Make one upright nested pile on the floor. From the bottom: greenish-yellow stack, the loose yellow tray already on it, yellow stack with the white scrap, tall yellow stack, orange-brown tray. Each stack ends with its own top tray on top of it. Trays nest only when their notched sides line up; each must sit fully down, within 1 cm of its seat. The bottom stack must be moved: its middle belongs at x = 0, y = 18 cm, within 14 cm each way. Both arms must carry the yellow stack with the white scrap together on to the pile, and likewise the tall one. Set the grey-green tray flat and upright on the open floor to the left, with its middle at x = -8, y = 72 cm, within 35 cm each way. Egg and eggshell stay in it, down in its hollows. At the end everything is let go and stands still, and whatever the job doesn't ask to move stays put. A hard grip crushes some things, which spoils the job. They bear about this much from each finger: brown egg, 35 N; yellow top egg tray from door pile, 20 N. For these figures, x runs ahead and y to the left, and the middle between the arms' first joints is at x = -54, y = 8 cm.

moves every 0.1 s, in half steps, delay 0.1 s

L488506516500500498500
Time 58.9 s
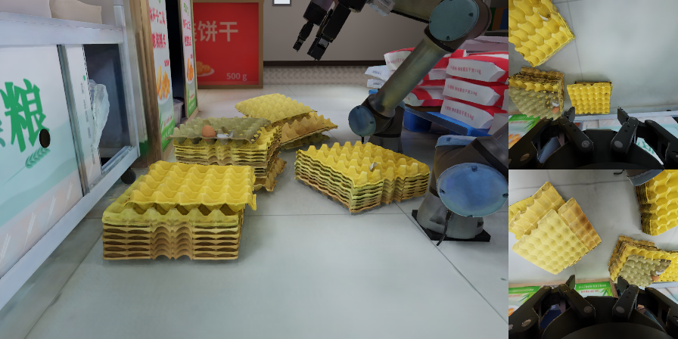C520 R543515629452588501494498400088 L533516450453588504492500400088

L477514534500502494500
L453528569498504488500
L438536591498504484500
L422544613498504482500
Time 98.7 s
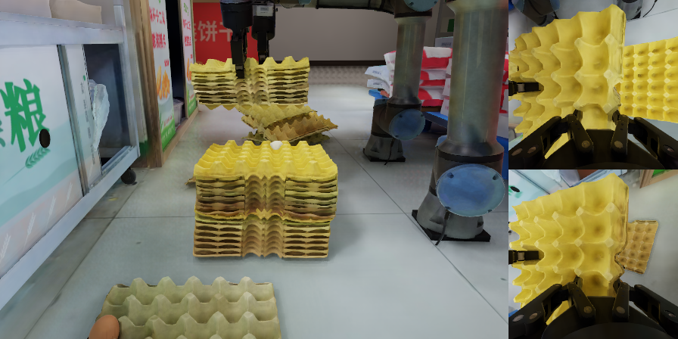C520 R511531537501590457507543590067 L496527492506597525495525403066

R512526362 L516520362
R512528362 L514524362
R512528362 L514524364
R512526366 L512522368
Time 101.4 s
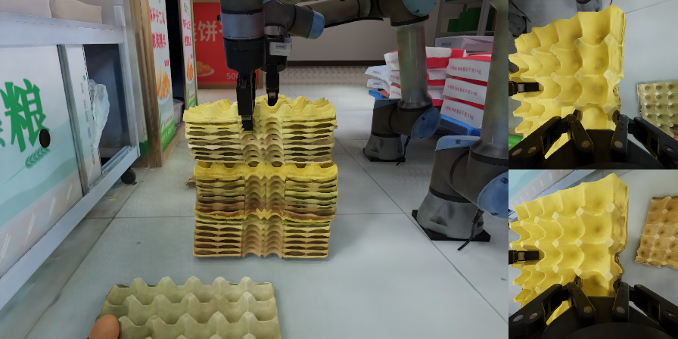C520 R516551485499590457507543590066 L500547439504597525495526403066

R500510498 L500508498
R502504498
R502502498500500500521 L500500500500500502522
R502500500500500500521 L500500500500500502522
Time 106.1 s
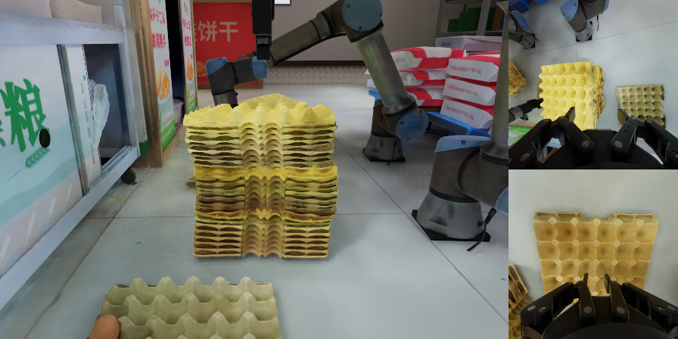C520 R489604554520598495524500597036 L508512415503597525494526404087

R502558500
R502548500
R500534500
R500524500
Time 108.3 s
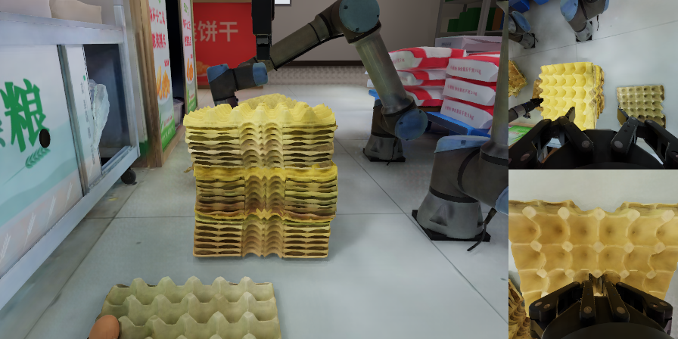C520 R491600557521598492534501594017 L508512415503597525494526404087

R513354530498546498490
R515354532496550498490
R515356530498554498490
R515358530496554498490
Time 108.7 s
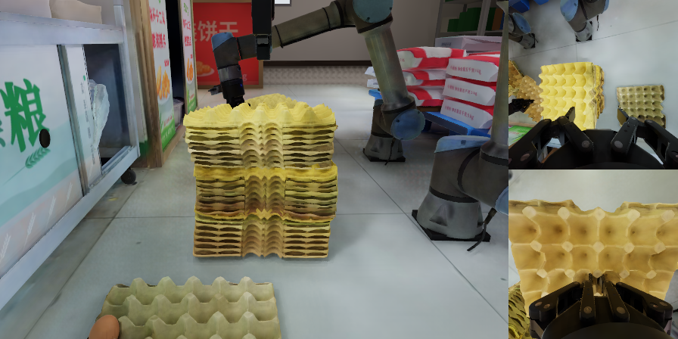C520 R494574562519597484561501579017 L508512415503597525494526404087

R514356522498558498490
R516354518496560496490
R518356494496560496490
R520360476496558496490
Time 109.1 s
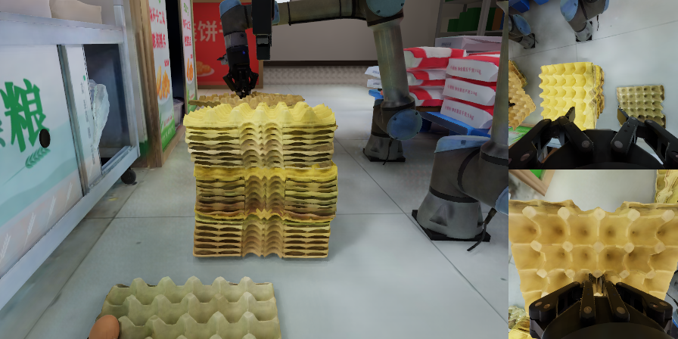C520 R496548565513596476586500551017 L508512415503597525494526404087

R521378436498556498490
R522392410498554498490
R522424378496550498490
R520442366496548498490
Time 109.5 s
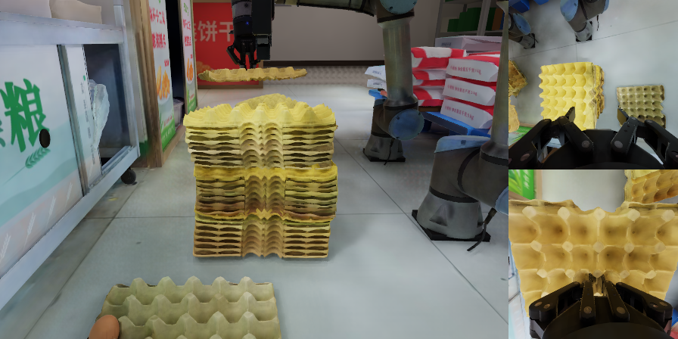C520 R500529550506596471598499518017 L508512415503597525494526404087

R517472354498540498490
R515484352498536498490
R513504350498520498490
R511510352498508500490
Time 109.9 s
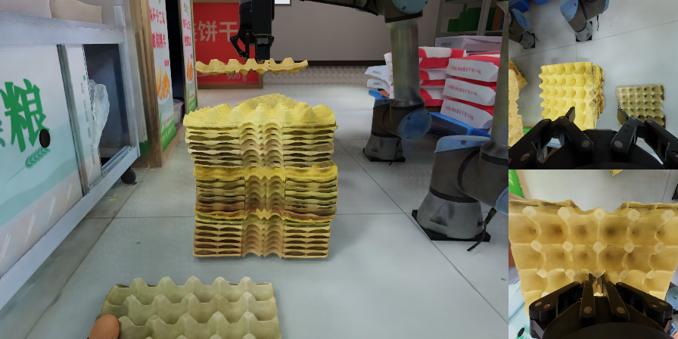C520 R503525523500595469600498495017 L508512415503597525494526404087

R511516350
R511516352
R511516352
R511516352
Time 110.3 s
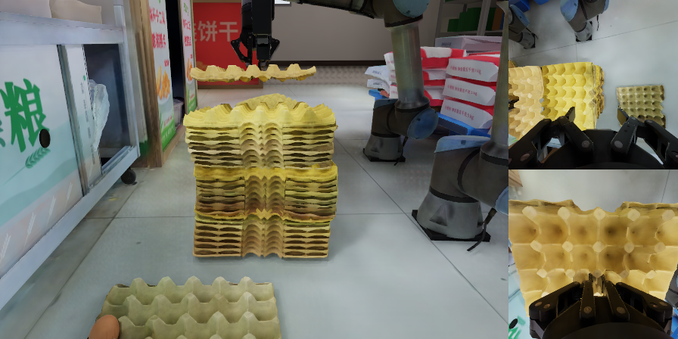C520 R505528496500595469600499495017 L508512415503597525494526404087

R511516360
R512516370
R508514394
R508512410
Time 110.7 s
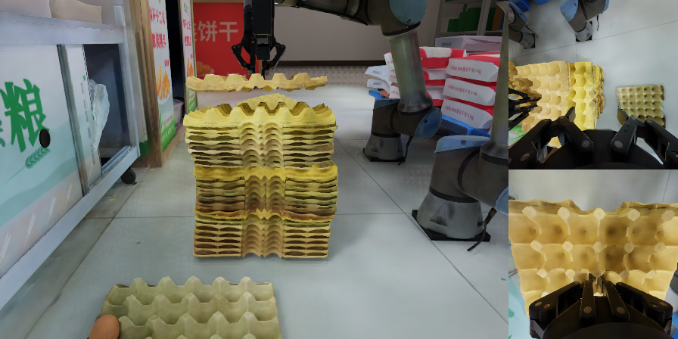C520 R507531472500595469600499495017 L508512415503597525494526404087

R505508440
R507506458
R504502482
R502502492
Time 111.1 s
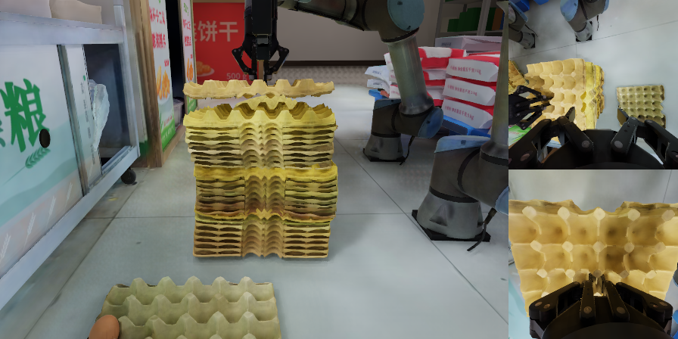C520 R508533463500595469600499495017 L508512415503597525494526404087

R500500500
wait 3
R500512498
R500522498
R500532496
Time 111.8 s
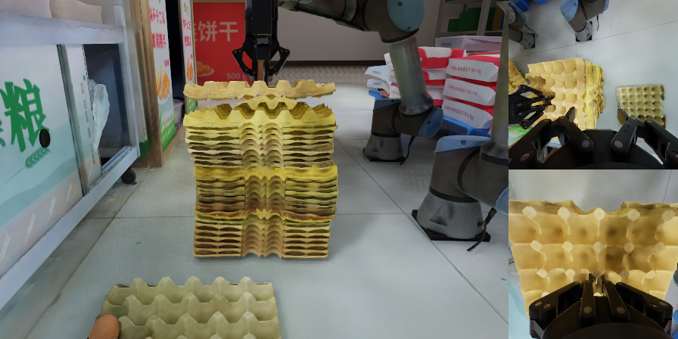C520 R508534463500595469600499495017 L508512415503597525494526404087

R502532496
R502530496
R502526498
R502522498
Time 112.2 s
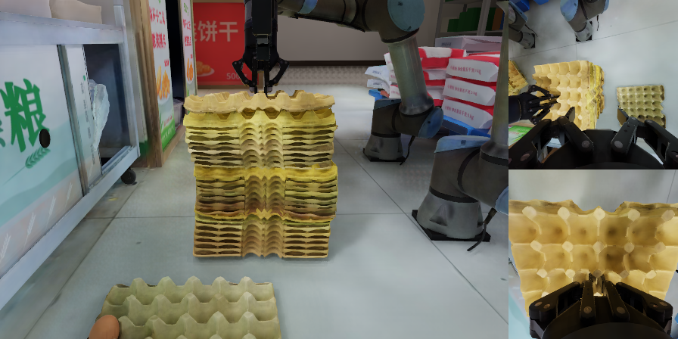C520 R508540462500595469600498495017 L508512415503597525494526404087

R502522496
R502518496
R502514498
R502508500
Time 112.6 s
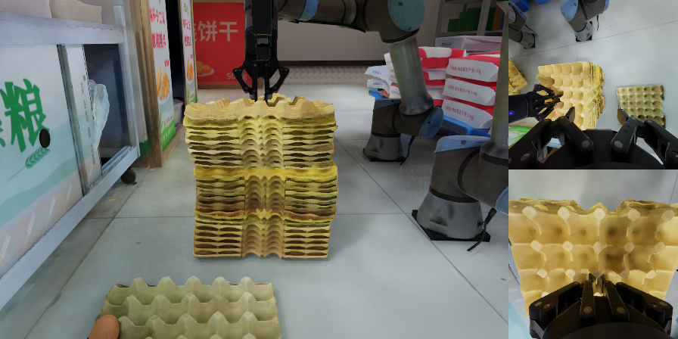C520 R508544462500595469600499495017 L508512415503597525494526404087

hold
R500498500500500500519
R500498500500500500519
R500498500500500500519
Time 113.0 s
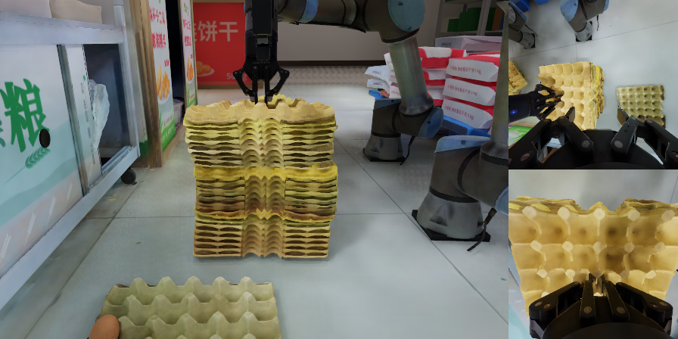C520 R508544462500595469600498495026 L508512415503597525494526404087

R500498500500500500510
hold
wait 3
R500476500 L498502506
R500452500 L496504512
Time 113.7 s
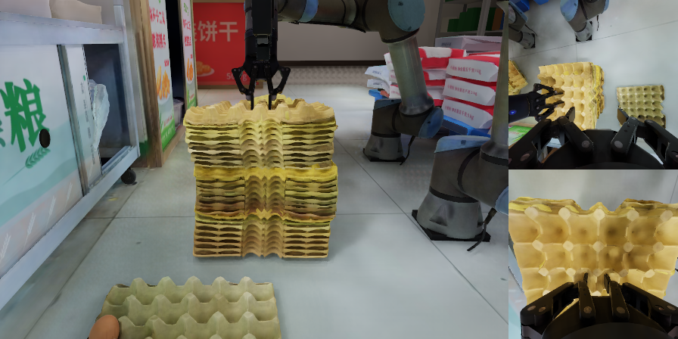C520 R508543462500595469600498495036 L508512415503597525494526404087

R502428506504476506500 L490508526
R504422514508454514500 L489508536
R509436532510422526500 L485512552
R513456546509406534500 L483516560
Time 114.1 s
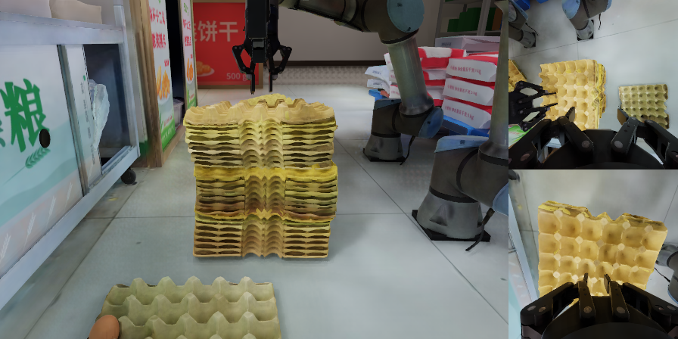C520 R509529464500596473598506520036 L505514421504597525494526403087

R517474558505394538540 L481518562
R517474562499396538540 L481516558500498500500
R517480562491398536540 L485512550
R519480562485400534537 L487510546
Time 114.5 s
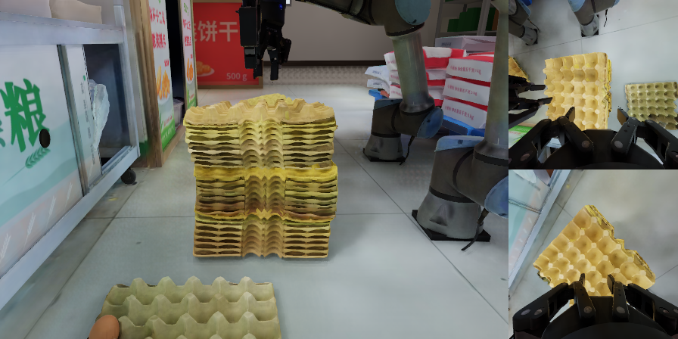C520 R512525475495596471560526576063 L502517432503597525495525403087

R515484554482412526524 L491508536
R513486546482426520511 L491508530
R509490530486450512500 L494506520
R508494522490466508500 L496504514
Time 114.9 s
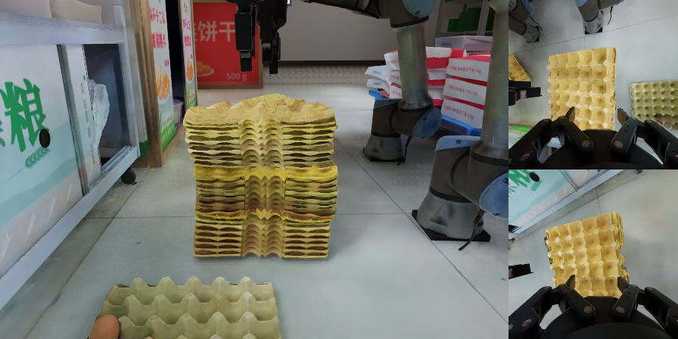C520 R514523484499591459513541591087 L500518438503597525495525403087

R504496510496486504500 L500502508
R502498506498494502500
hold
hold
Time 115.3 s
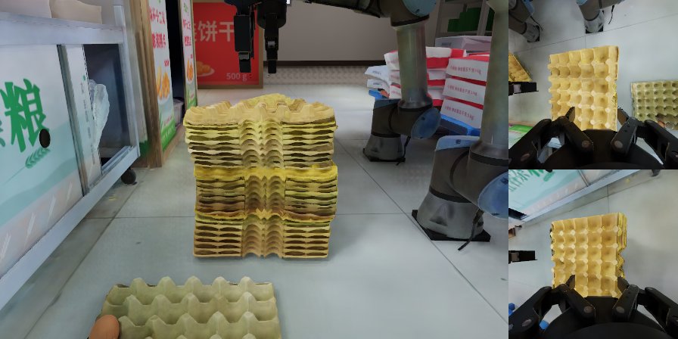C520 R515523485500591457506542590087 L500519439503597525495525403087

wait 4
R500518500 L500518500
R500536500 L500536500
R500566500 L500564500
R500580500 L500578500500500498500
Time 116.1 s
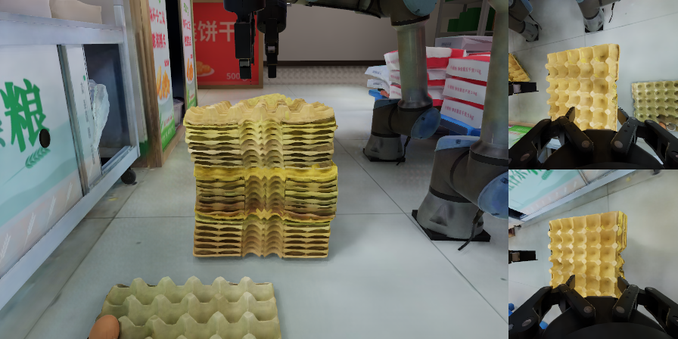C520 R515528485500590457506543590087 L500524439503597525495526403087

R500584500 L500584500
R500576500 L500578500
R500568500 L500566500
R500564500 L500558500
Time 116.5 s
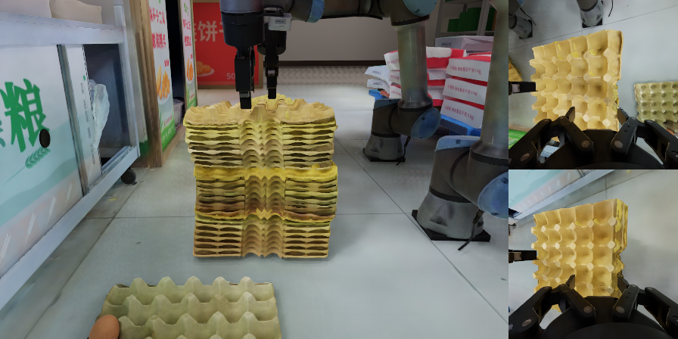C520 R515542485500590457506543590087 L500539439504597525495526403087

R498550500 L500546500
R498542500 L500540500
R500530500 L500528500
R500524500 L500522500
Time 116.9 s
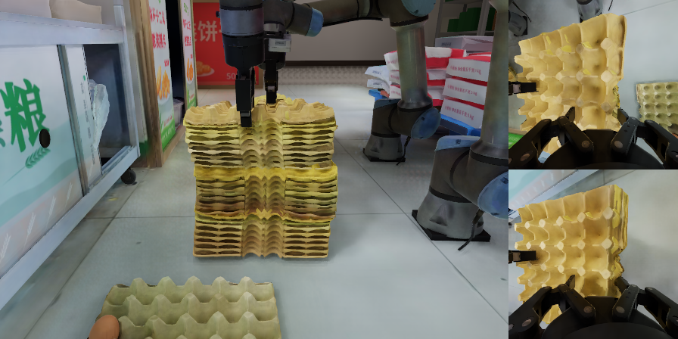C520 R515550485500590457506543590087 L500546439504597525495526403087

R500514498 L500512500
R500508498 L500506500
R500502500500500500460 L498500500498500500460
R500498500500500500460 L498496500498500500460
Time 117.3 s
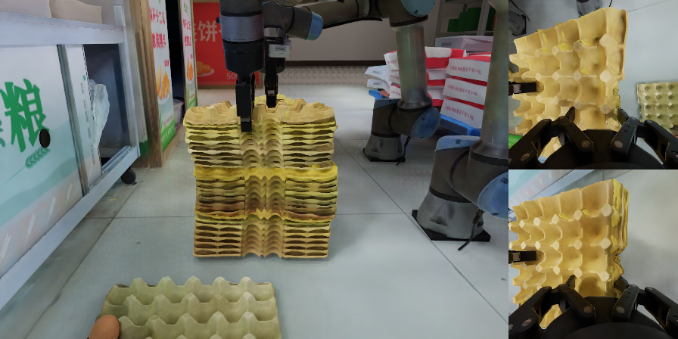C520 R515551485500590457506543590086 L500547439504597525495525403086

R500498500500500500460 L500496498500500500460
R500498498500500500460 L500496500502500500460
R500500498500500500460 L500498500502500500460
R500500498500500500460 L498498500500500500460
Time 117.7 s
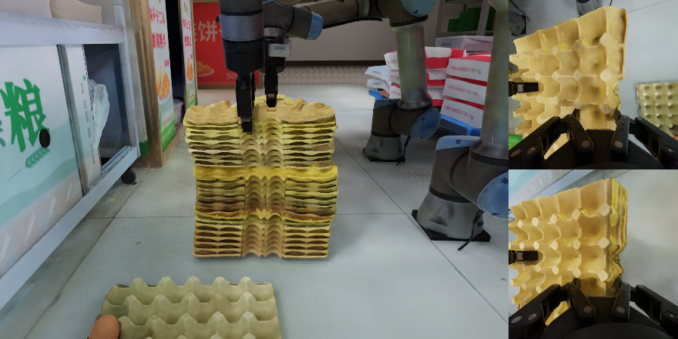C520 R515551485500590457506543590070 L500547439504597525495525403069

hold
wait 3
R502498506 L502496506
R502494512 L502494512
R504492524 L504492524
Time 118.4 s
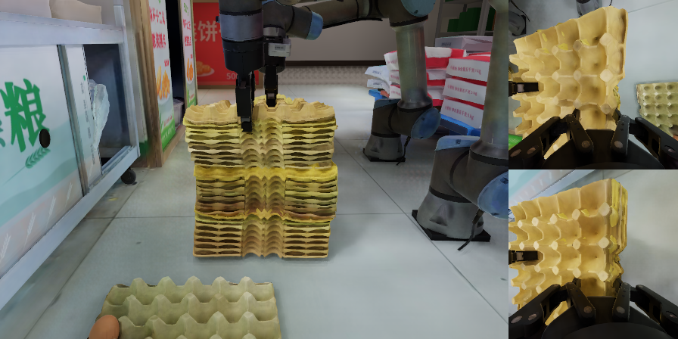C520 R515550486500590457506543590070 L500546440504597525495525403069

R507492530 L507492532
R509494540 L509494540
R509496546 L509496546
R509498550 L509498550
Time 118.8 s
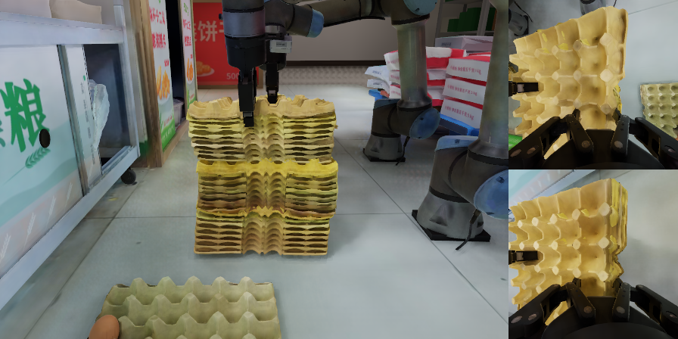C520 R516549492500590457506543590070 L501545446504597525495525403069

R509498550 L509498550
R509500550 L509500550
R509500550 L509500550
R509500550 L509500550
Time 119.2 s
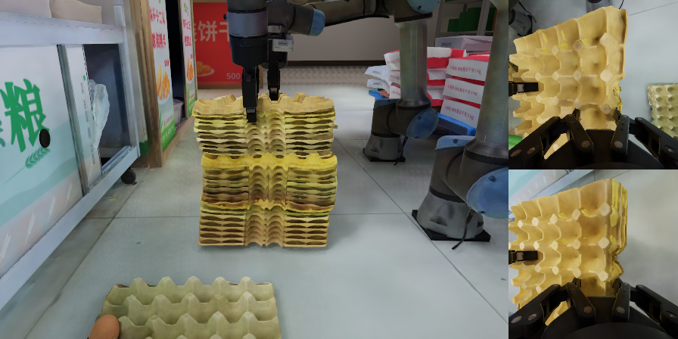C520 R518549501500590457506543590070 L503545455504597525495525403069

R509500550 L509500550
R509500548 L509500548
R509500546 L509500548
R507500540 L507500540
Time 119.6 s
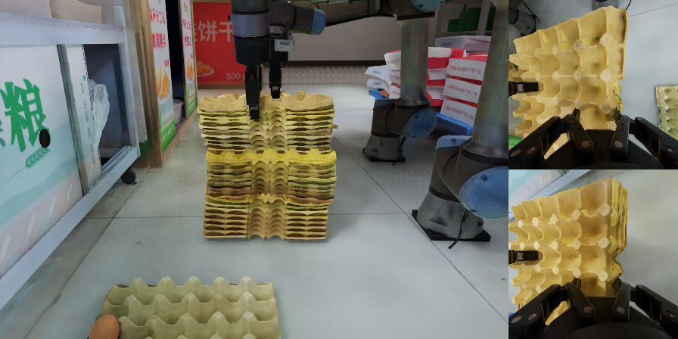C520 R519549510500590457506543590070 L504545464504597525495525403069

R507500534 L507500536
R504500524 L504500524
R504500518 L504500520
R502500510 L502498510
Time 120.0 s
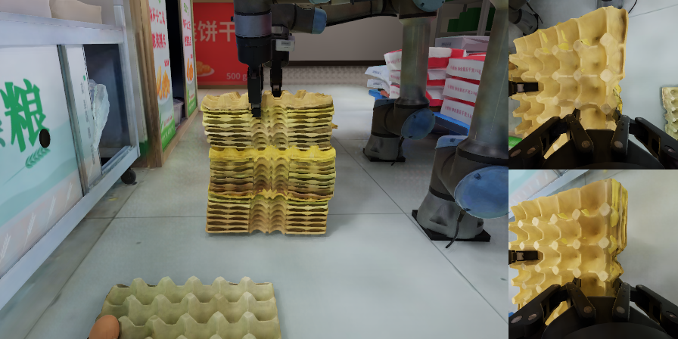C520 R520549515500590457506543590070 L505545468504597525495525403069

R502500506 L502498506
R500500502500500500518 L502498502500500500519
R500498500500500500518 L502498502500500500519
R500498500500500500518 L502498502500500500519
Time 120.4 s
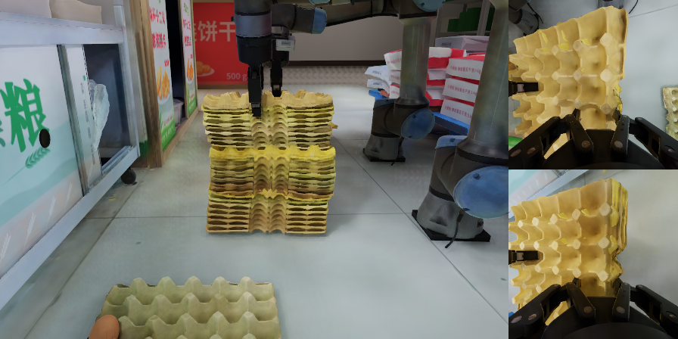C520 R520549515500590457506543590075 L505545469504597525495525403075

R500498500500500500512 L500498500500500500512
hold
hold
hold
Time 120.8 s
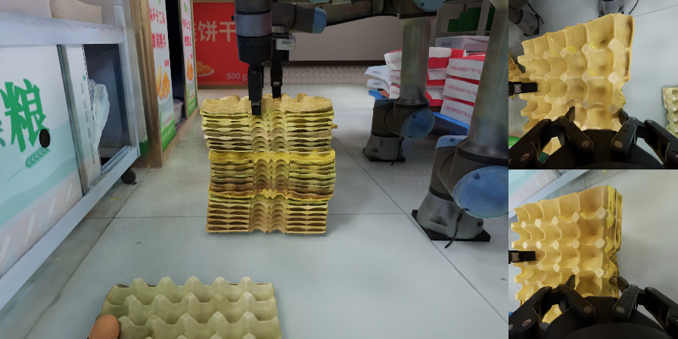C520 R520549515500590457506543590087 L505545469504597525495525403088

hold
R498490492 L500492492
R498482486 L498482484
R498456486 L498456484
R500440492 L498434490
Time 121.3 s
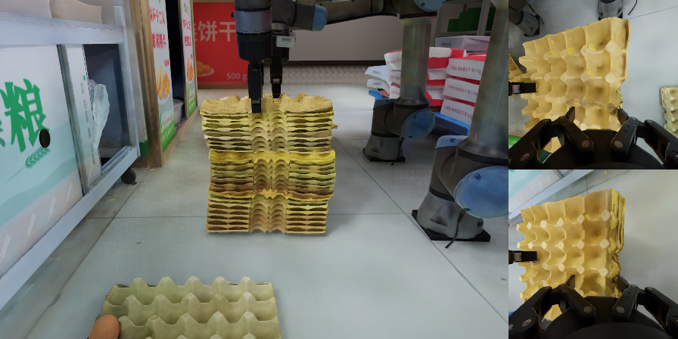C520 R520545513500590457506543590087 L505542467504597525496525403088

R514422510 L510420480
R530418523 L519416464
R563440553 L543442429
R585466568 L556464407
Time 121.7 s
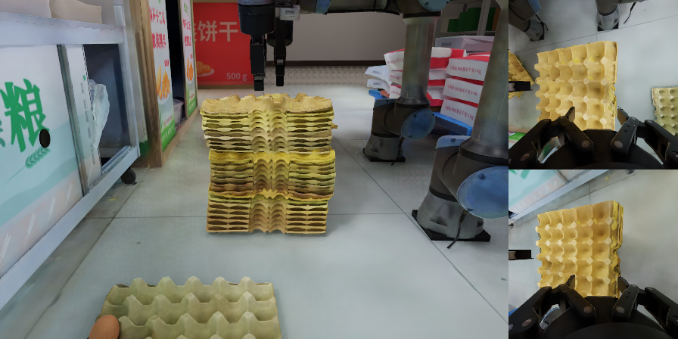C520 R525531517500590457506543590087 L508527461504597525496525403088

R589490570 L560490403
R573496559 L551496419
R549502539 L535502445
R535502529 L525500462
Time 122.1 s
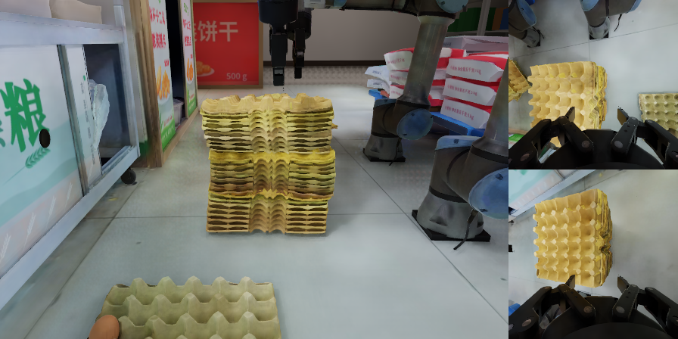C520 R539530529499590457506543590087 L518526446504597525496525403088

R514502512 L512500482
R506500506 L506500492
hold
hold
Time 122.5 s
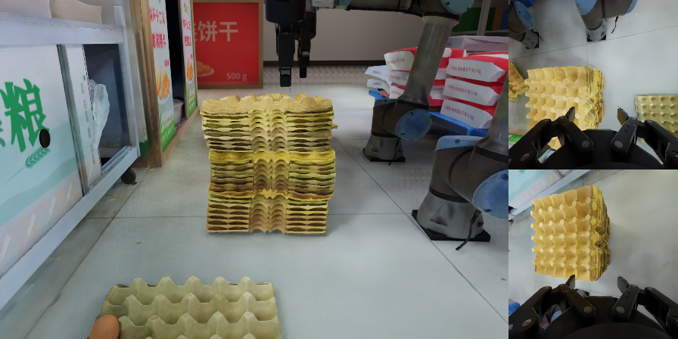C520 R541530530500590457506543590087 L519526444504597525496525403088

hold
hold
hold
hold
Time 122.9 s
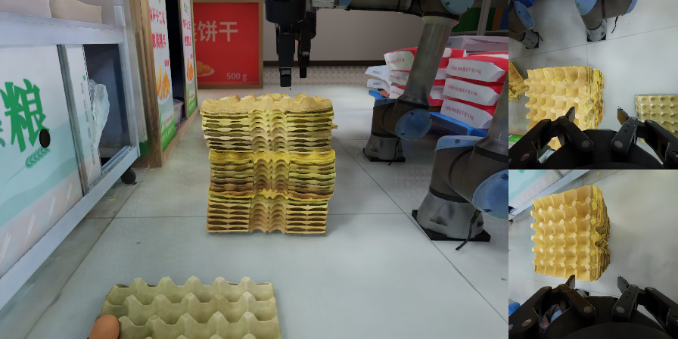C520 R541530530500590457506543590087 L519526444504597525496525403088

hold
hold
hold
hold
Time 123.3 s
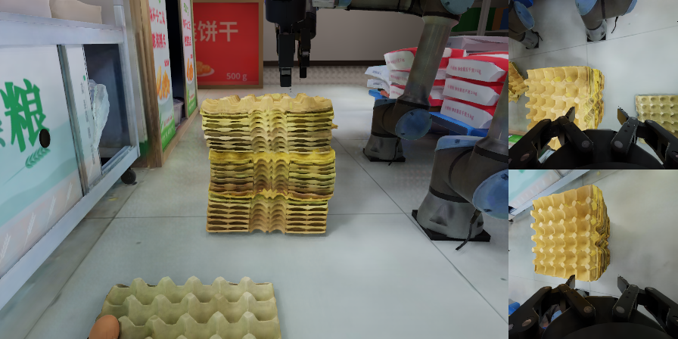C520 R541530530500590457506543590087 L519526444504597525495525403088

hold
hold
hold
hold
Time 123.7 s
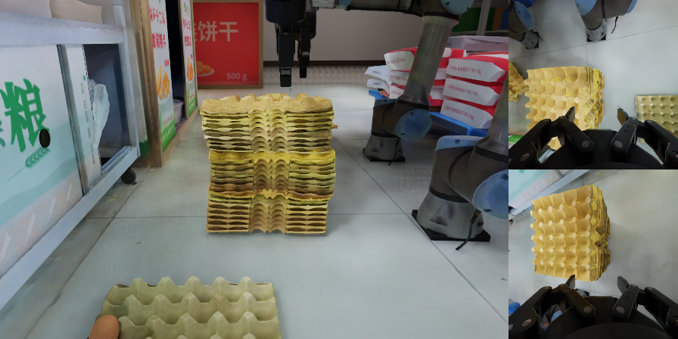C520 R541530530500590457506543590087 L519526444504597525495525403088

done
